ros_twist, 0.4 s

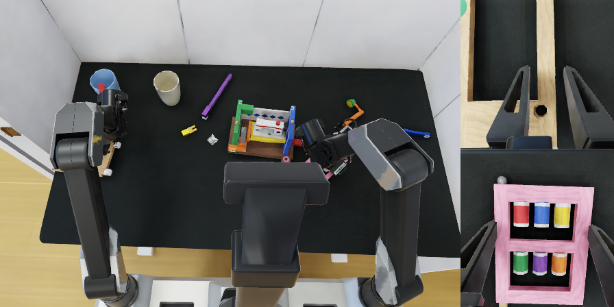R 361 -251 17, 34 -37 -86, -73 -68 0, 83. L 399 466 35, 10 59 -80, 99 -16 0, 33. Camera -30 40 968, 39 1 -92, 1 -100 -1

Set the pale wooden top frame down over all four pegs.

right_twist: {linear: {x: 0.000, y: 0.000, z: 0.000}, angular: {x: 0.00, y: 0.00, z: 0.00}}
right_gripper: {position: 0.042}
left_twist: {linear: {x: 0.003, y: 0.015, z: -0.022}, angular: {x: 0.00, y: 0.00, z: 0.00}}
left_gripper: {position: 0.034}
